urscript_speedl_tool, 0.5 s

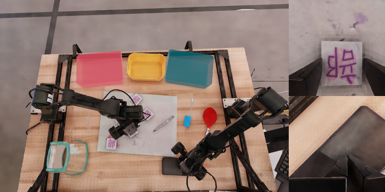R 157 947 -26, -43 82 -39, -67 1 75, 0. L -83 950 145, 23 92 -31, -79 0 -61, 49. Camera 972, -2 94 33, 100 2 0

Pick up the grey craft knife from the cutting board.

speedl(in_tool([0.017, -0.001, -0.031, 0.00, -0.02, 0.00]), a=5) # right
rq_move(254) # right
speedl(in_tool([0.000, 0.000, 0.000, 0.00, 0.00, 0.00]), a=5) # left
rq_move(114) # left
